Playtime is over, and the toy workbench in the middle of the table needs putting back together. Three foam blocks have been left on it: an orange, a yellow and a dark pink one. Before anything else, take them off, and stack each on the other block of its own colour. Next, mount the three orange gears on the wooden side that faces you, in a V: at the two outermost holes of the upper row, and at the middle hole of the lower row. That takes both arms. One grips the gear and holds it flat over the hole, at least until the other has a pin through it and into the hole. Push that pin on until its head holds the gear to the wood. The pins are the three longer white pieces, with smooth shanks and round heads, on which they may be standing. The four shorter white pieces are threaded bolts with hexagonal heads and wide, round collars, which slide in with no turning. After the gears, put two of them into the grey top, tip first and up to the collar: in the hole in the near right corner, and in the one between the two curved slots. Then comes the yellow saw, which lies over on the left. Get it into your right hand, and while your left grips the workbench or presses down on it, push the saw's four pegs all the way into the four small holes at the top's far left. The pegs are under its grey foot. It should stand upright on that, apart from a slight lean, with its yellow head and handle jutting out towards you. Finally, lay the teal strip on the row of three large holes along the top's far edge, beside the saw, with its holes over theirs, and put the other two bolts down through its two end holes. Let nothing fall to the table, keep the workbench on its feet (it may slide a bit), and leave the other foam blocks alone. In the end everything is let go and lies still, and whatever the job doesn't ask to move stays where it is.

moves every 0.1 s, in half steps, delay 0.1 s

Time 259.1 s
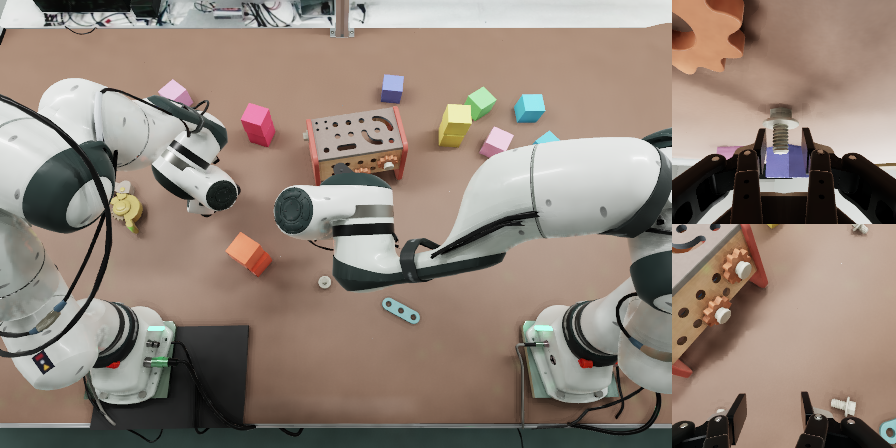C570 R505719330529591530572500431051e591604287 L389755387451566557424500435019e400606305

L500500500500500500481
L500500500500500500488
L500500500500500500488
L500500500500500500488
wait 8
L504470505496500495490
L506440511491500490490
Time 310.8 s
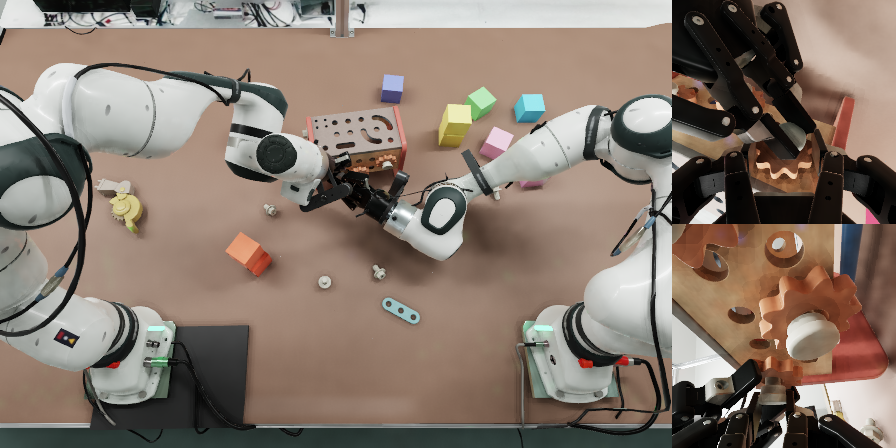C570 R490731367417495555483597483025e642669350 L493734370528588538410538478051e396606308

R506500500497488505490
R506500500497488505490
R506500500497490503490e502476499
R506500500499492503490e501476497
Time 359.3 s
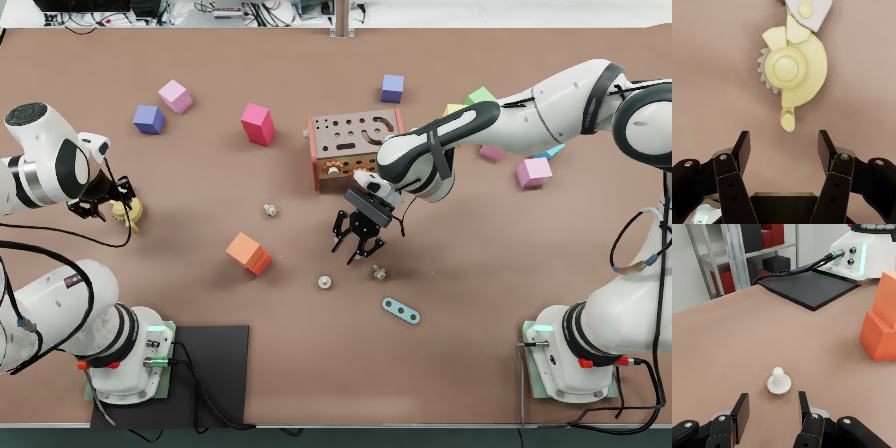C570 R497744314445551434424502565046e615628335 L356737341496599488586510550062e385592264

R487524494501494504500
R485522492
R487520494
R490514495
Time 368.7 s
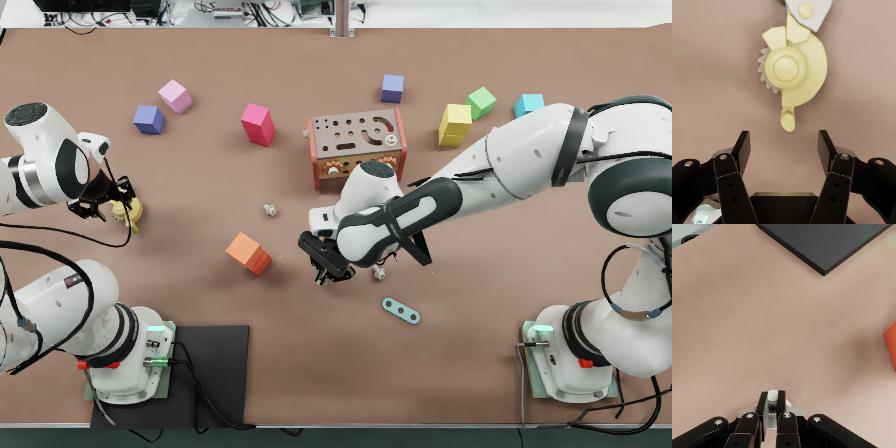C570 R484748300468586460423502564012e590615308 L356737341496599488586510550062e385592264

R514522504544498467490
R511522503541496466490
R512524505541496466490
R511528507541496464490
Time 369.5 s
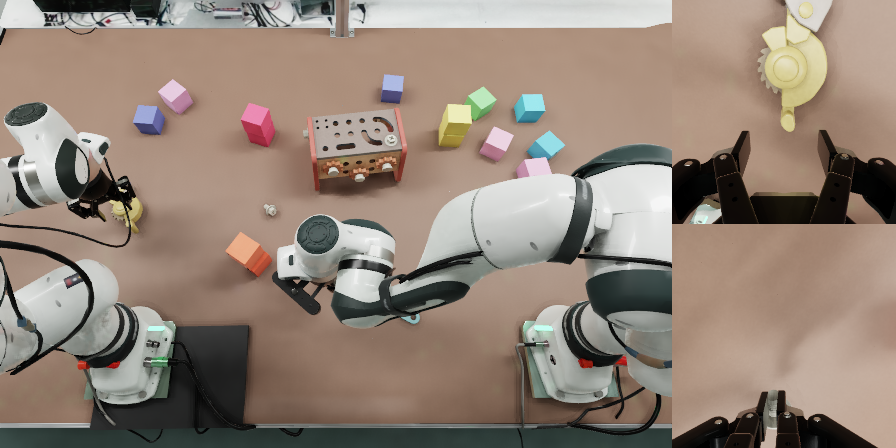C570 R486746299503600504424499565012e580612283 L356737341496599488586510550062e385592264

R498552513542494461490
R495556516544494460490
R494558519544494460490
R492560521544494460490
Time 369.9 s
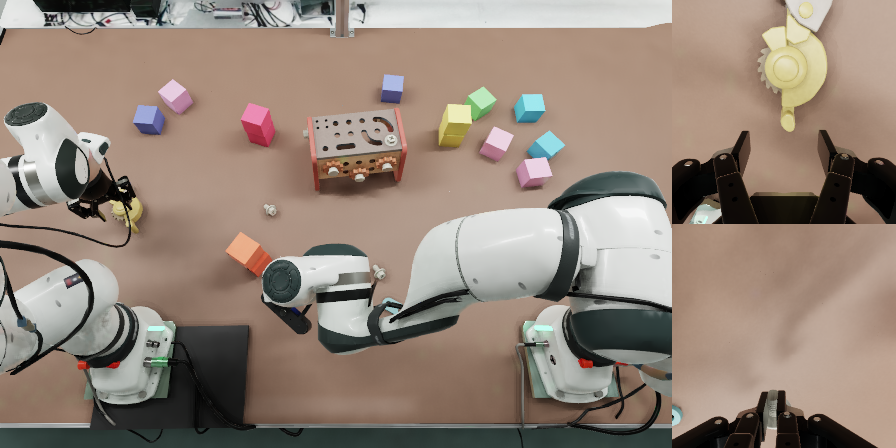C570 R487745298520595524424500565012e574617275 L356737341496599488586510550062e385592264

R490558522546494460490
R488560523546494462490
R488560523546494462490
R488568523538494469490
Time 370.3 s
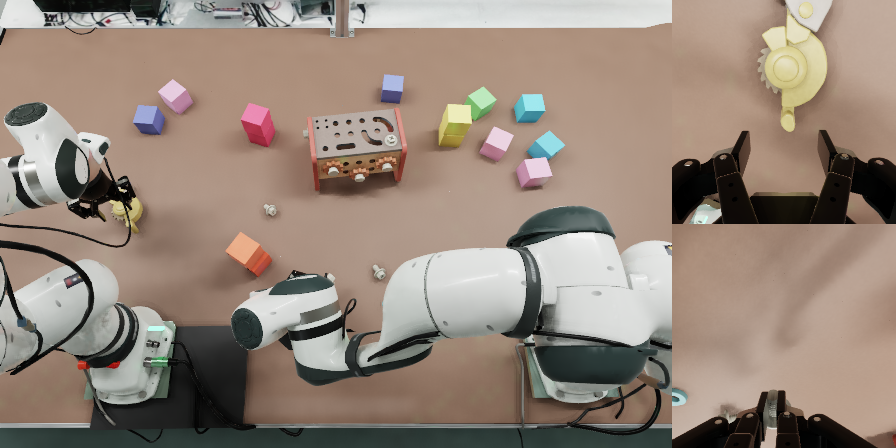C570 R487746298536583542424500565012e565627268 L356737341496599488586510550062e385592264

R489572525528494476490
R490574528521494481490
R496568533516494484490
R500562532514494485490
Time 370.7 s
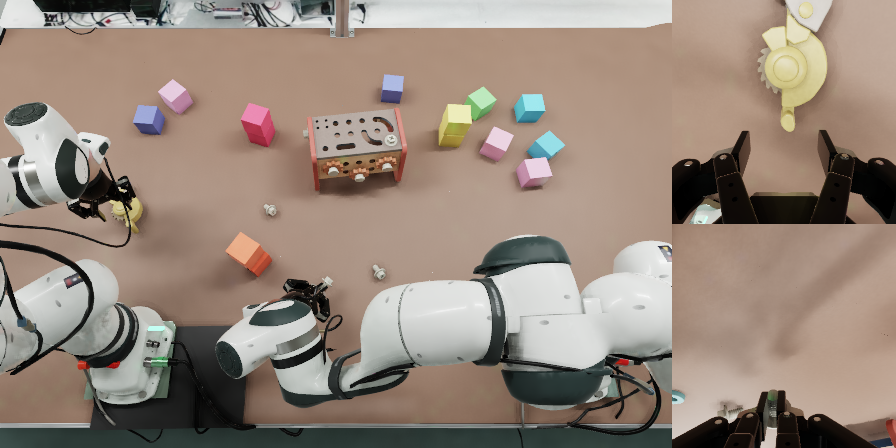C570 R485751297543575550424500565012e560637264 L356737341496599488586510550062e385592264

R500556527511494488490
R504554524510494491490
R503552522508494491490
R507552523508494491490
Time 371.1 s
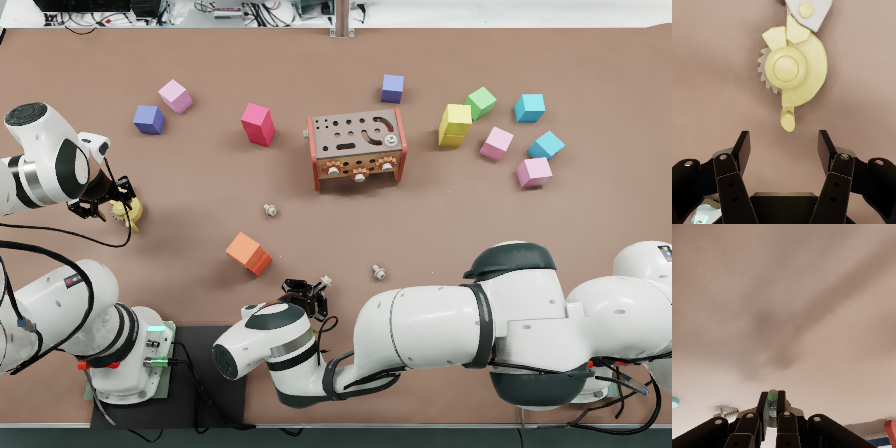C570 R485753298544574551424500565012e558641263 L356737341496599488586510550062e385592264

R507550523508494491490
R508548525508494491490
R508548525508494491490
R508546525506492492490
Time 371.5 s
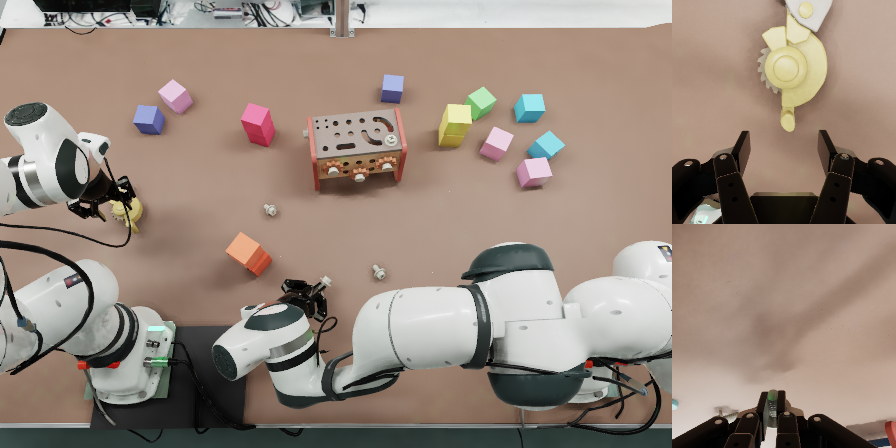C570 R485753298544573552424500565012e557642263 L356737341496599488586510550062e385592264

R509546522506492492490
R508544518504494492490
R506536513503496495490
R501524508
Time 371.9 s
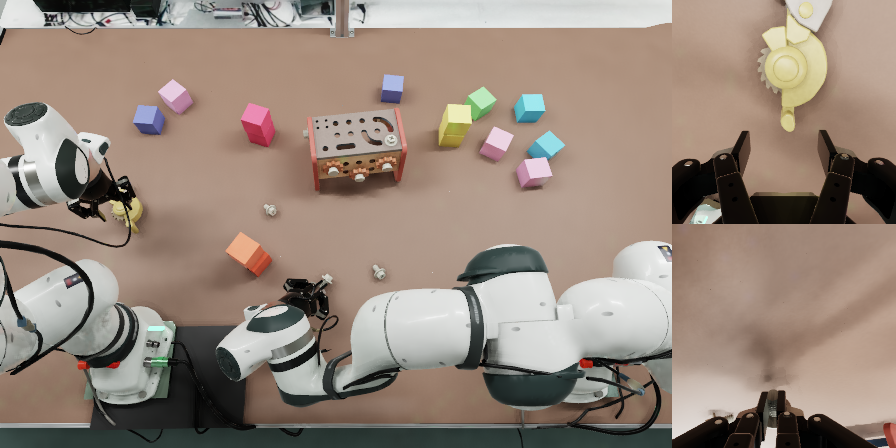C570 R486757300545571555423500564012e556644263 L356737341496599488586510550062e385592264

R497508503
hold
hold
R500502500496500501533
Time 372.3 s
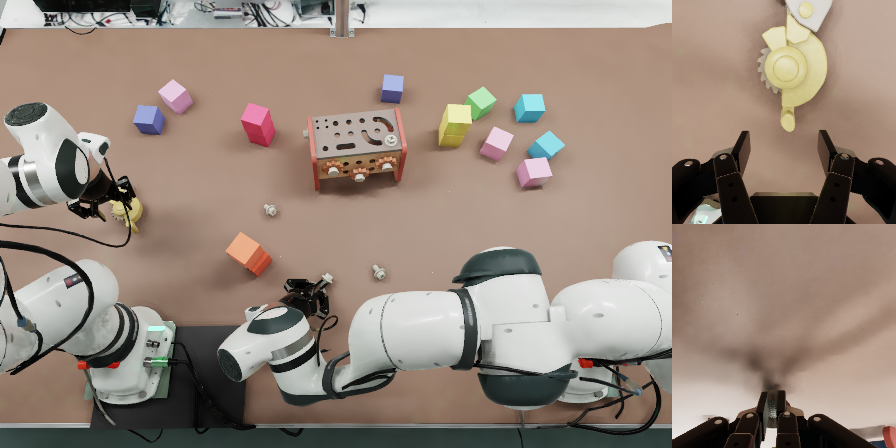C570 R486758301545569556422500563012e556646263 L356737341496599488586510550062e385592264

R500502500496500501533
R500502500496500501533
R504500499497500499520
R505500496497500499508
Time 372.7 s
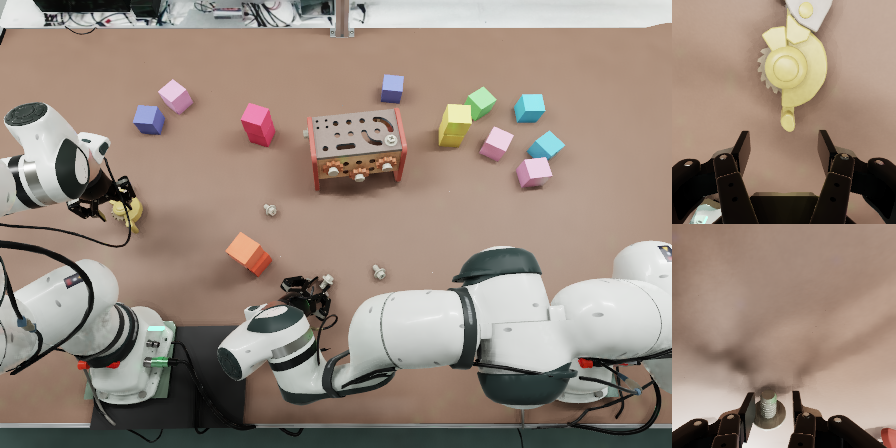C570 R485759301545570556422499563045e556646263 L356737341496599488586510550062e385592264

R506498494
R506498494
R506498494
R505498496
R506498498
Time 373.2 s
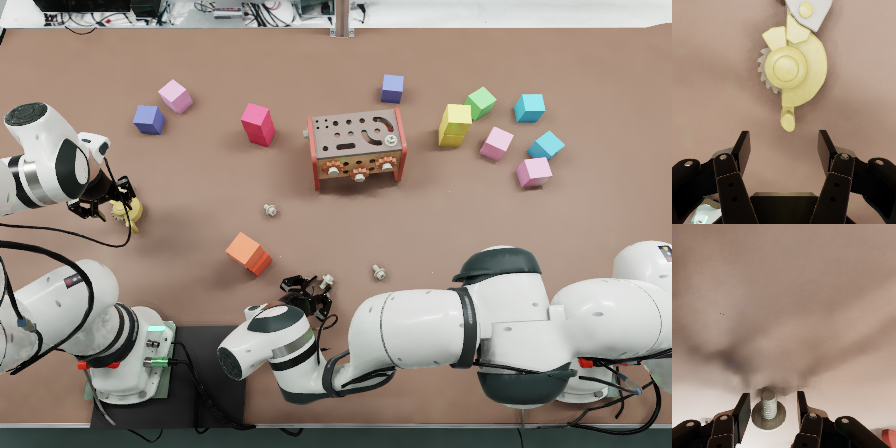C570 R485759301545570555422500563044e556646264 L356737341496599488586510550062e385592264

R504496499
R504496499
R502496499
R502496499
R502496499
R502496499
R503498497
R501498497
hold
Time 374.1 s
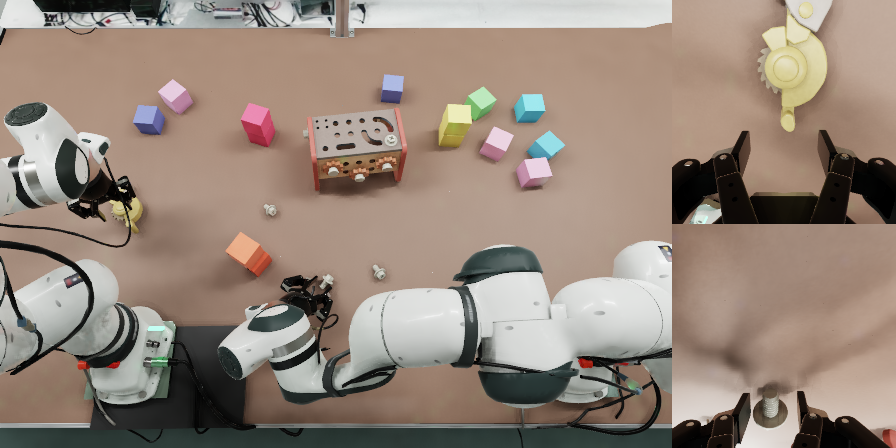C570 R486759301545570555422500563044e556646264 L356737341496599488586510550062e385592264

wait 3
R493472492497500503500
R486442482492500507500
R489436487480500515500
R498438492470500524500
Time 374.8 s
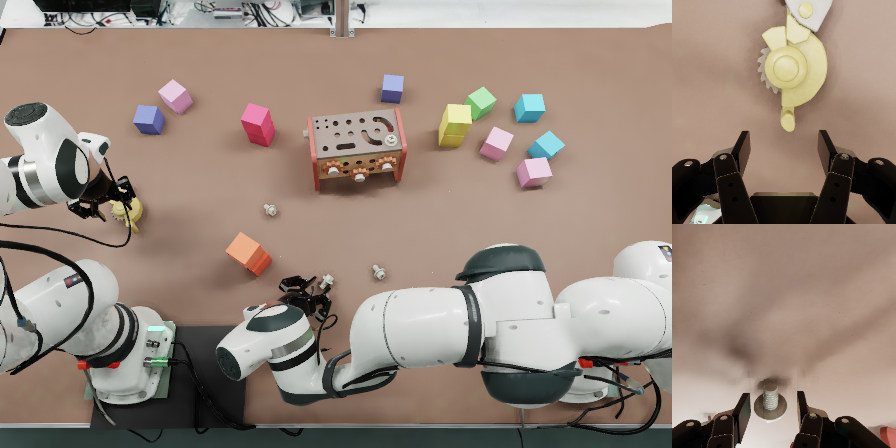C570 R484756300543572554422500563044e557643264 L356737341496599488586510550062e385592264

R513458508463502529500
R529472518459502530500
R537484522457502531500
R538490519459500530500
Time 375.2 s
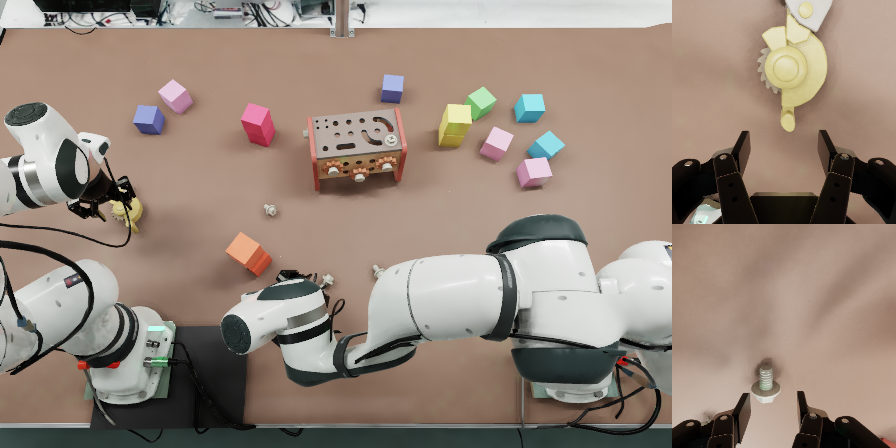C570 R482749300532586539422500563044e564629271 L356737341496599488586510550062e385592264

R536492514460500532512
R533492510460500532512
R528492510460500532511
R527490512460500532500
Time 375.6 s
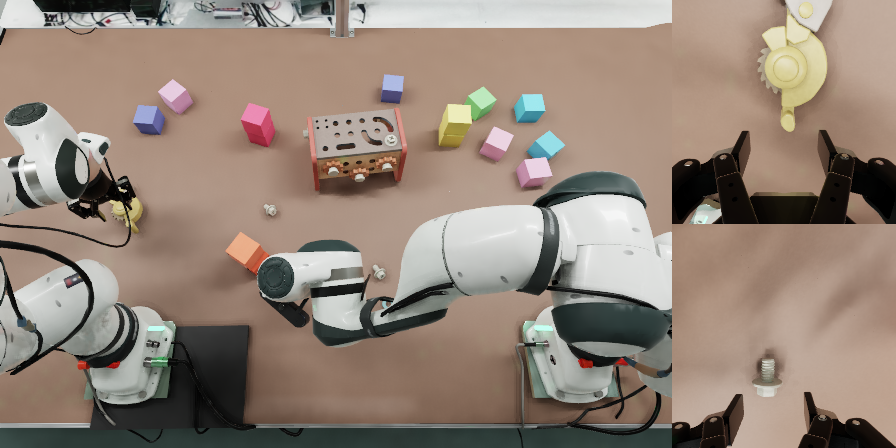C570 R486748304514598516423500563056e575616281 L356737341496599488586510550062e385592264

R524490515462500531500
R523490518462500531500
R520490517462498531500
R518488517462498533500
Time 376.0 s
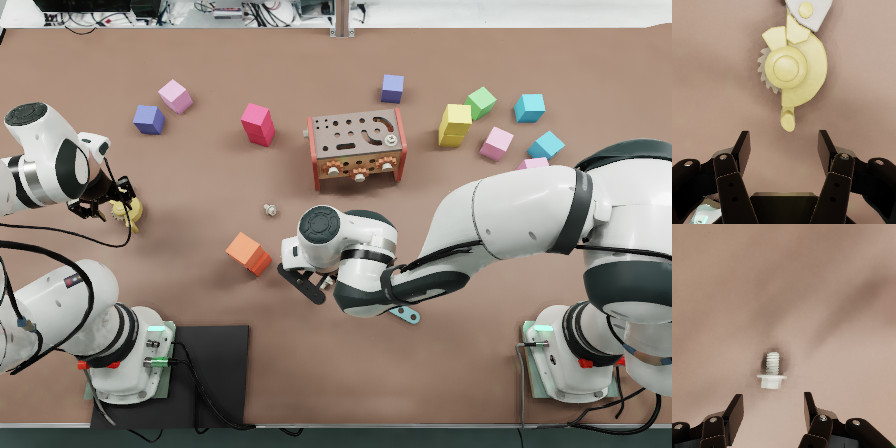C570 R489748306499600498423501563056e583611287 L356737341496599488586510550062e385592264

R516488518464500531500
R514488517469500527500
R509490514474500523500
R503490510476500523500
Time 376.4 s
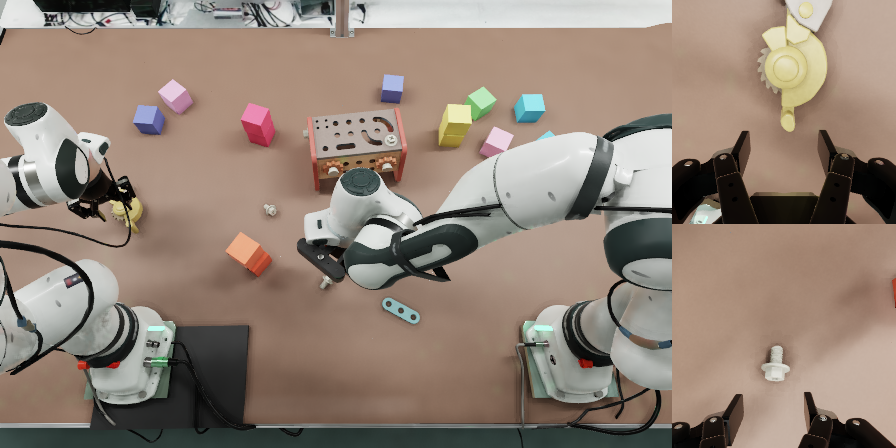C570 R493747309484597479423501563056e590608295 L356737341496599488586510550062e385592264

R501490508476500523500
R501490508474500523500
R496492508482500516500
R492496507489500510500
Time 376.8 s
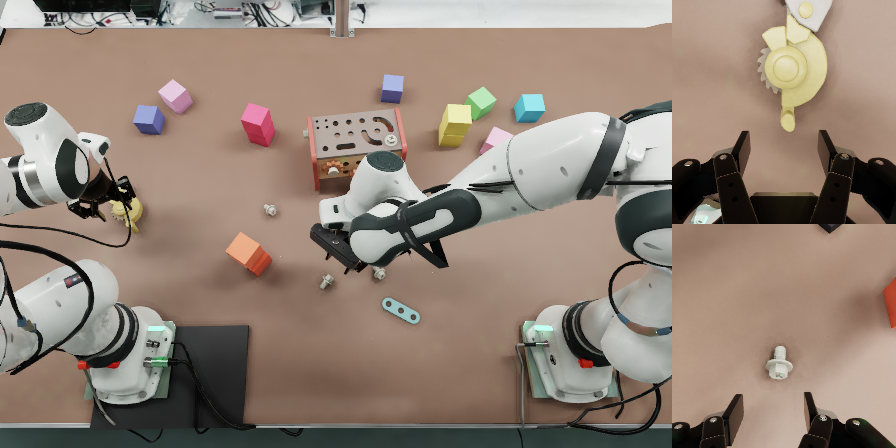C570 R495745310474591468422500563056e594608301 L356737341496599488586510550062e385592264

R485500499493500504500
R480500492495500504500
R480500490495500504500
R481502494495500504500
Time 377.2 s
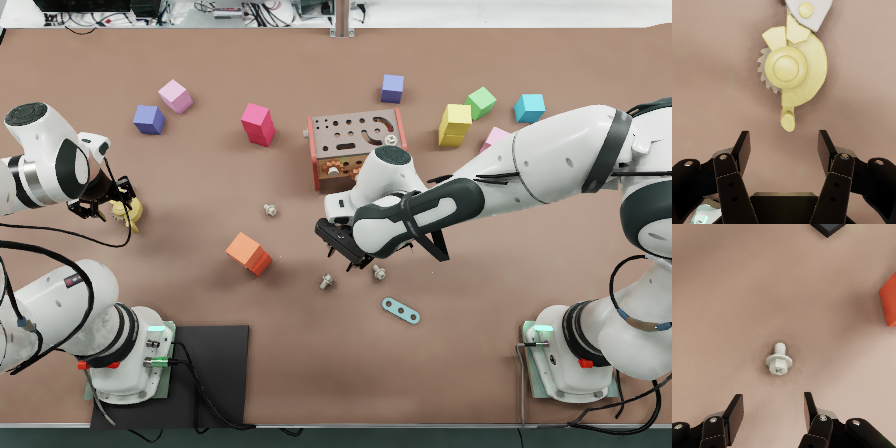C570 R495745310472590466422500563056e596608302 L356737341496599488586510550062e385592264

R483502499
R487504504
R487504506
R489502506
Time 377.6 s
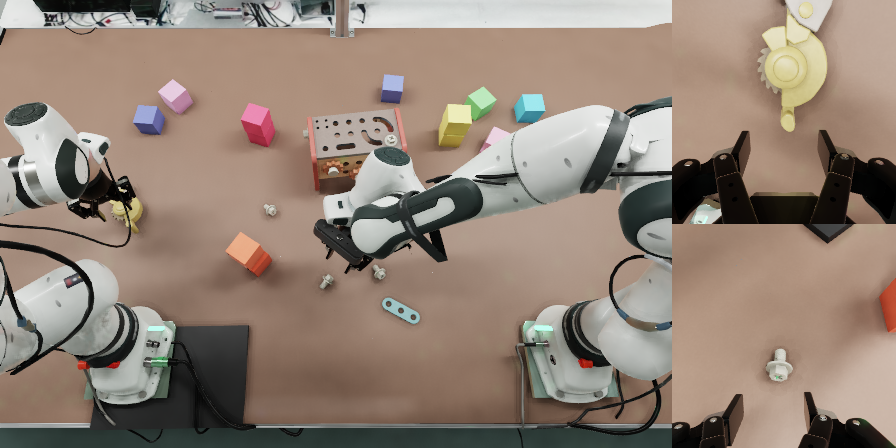C570 R494745310471589465422500563056e595608303 L356737341496599488586510550062e385592264

R492502502
hold
hold
R503496497
